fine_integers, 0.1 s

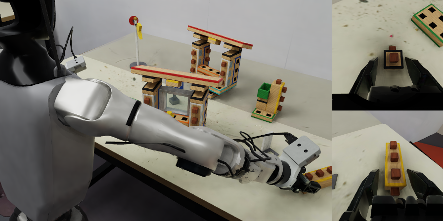R 334 -443 27, 71 -50 -49, -57 -82 2, 50. L 311 269 24, 60 -37 -71, -54 -84 -1, 49. Camera -253 -467 541, 67 49 -55, 59 -81 0
33407,-44321,2679,23625,-7178,13655,4987,31115,26933,2445,26155,-7675,10922,4861

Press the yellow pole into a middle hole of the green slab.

33700,-44598,2738,23605,-7118,13733,4629,31266,26567,2022,26121,-7723,10856,4576
